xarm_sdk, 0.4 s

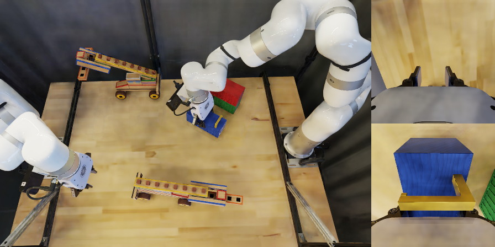R 118 -154 63, -14 -21 -97, 82 -57 1, 64. L -149 269 187, 0 0 -100, 98 -18 0, 42. Camera -350 -63 988, 44 0 -90, -4 -100 -2
right.set_servo_cartesian([118.2, -153.9, 62.6, 179.7, 14.9, 54.9])
right.set_gripper_position(612)
left.set_servo_cartesian([-149.0, 268.8, 187.5, 180.0, -0.1, 79.8])
left.set_gripper_position(402)

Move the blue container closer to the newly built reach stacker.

right.set_servo_cartesian([118.6, -154.2, 53.2, 179.8, 15.3, 54.7])
right.set_gripper_position(501)
left.set_servo_cartesian([-148.9, 268.8, 187.4, 180.0, 0.0, 79.8])
left.set_gripper_position(414)
